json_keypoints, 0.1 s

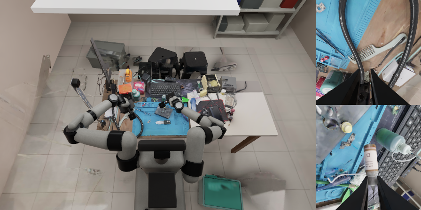R 537 -98 81, 53 5 -85, 75 45 49, 13. L 392 223 161, 8 4 -100, -47 88 0, 15. Camera -186 15 1228, 51 -1 -86, -1 -100 0
{"right": {"points": [473.9, -103.7, 182.2, 525.1, -105.4, 72.4, 549.8, -90.7, 88.7]}, "left": {"points": [383.0, 218.4, 280.1, 383.8, 239.0, 160.6, 400.5, 207.8, 160.6]}}

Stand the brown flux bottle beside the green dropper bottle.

{"right": {"points": [476.2, -100.8, 182.1, 541.6, -103.6, 81.1, 553.7, -90.8, 90.5]}, "left": {"points": [383.2, 218.5, 280.2, 383.5, 239.6, 160.7, 400.9, 207.2, 160.7]}}
